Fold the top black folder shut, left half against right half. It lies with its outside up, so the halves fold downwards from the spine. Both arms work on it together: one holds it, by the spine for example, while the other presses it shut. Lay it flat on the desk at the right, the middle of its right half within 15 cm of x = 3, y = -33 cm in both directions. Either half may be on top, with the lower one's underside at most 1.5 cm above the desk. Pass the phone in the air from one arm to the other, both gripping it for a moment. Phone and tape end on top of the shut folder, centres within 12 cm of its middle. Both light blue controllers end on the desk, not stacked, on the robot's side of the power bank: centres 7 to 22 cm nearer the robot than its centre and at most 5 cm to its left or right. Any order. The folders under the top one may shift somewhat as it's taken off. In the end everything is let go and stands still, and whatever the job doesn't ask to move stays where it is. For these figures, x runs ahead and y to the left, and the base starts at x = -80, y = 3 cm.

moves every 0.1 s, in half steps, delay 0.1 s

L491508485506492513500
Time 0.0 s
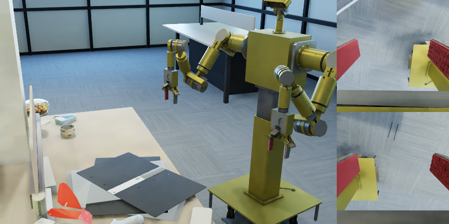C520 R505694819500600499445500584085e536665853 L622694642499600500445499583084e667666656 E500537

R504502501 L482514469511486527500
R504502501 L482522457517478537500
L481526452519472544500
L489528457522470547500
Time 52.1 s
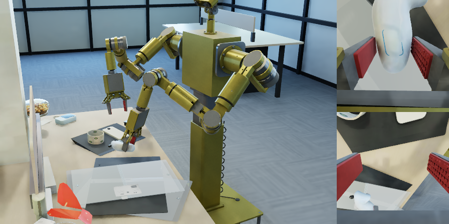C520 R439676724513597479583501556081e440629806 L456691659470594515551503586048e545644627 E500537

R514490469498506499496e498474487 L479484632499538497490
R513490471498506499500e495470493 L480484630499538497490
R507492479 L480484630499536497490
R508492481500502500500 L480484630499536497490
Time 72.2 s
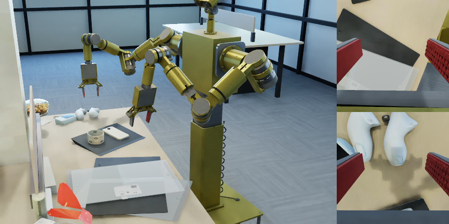C520 R383688828504599487595500532077e434635878 L468673681482596523581502558080e536634631 E500537

hold
hold
hold
hold
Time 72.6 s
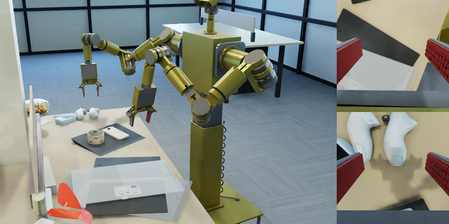C520 R383688828504599487595500532077e434635878 L468673681482596523581502558080e536634631 E500537

hold
hold
hold
hold
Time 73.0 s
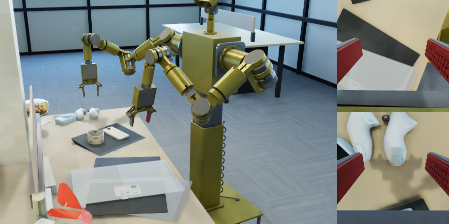C520 R383688828504599487595500532077e434635878 L468673681482596523581502558080e536634631 E500537

done
